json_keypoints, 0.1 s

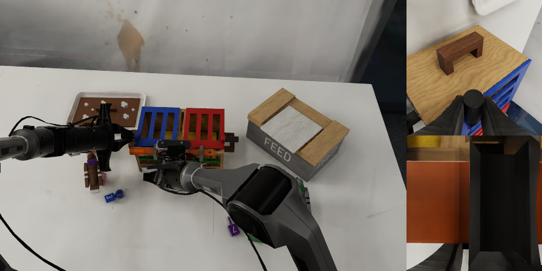R 346 35 22, 48 2 -88, 4 -100 0, 24. L 404 177 123, 62 -48 -63, 72 3 69, 16. Camera -152 -69 821, 63 5 -77, 8 -100 0
{"right": {"points": [288.2, 33.2, 127.5, 345.1, 57.3, 22.4, 346.7, 13.2, 22.4]}, "left": {"points": [330.3, 234.1, 197.7, 417.1, 177.1, 134.9, 391.4, 176.2, 110.3]}}

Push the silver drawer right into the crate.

{"right": {"points": [282.9, 34.0, 128.1, 339.4, 47.4, 22.6, 340.0, 27.4, 22.2]}, "left": {"points": [329.5, 233.6, 193.2, 408.5, 174.9, 123.8, 394.0, 174.9, 110.1]}}
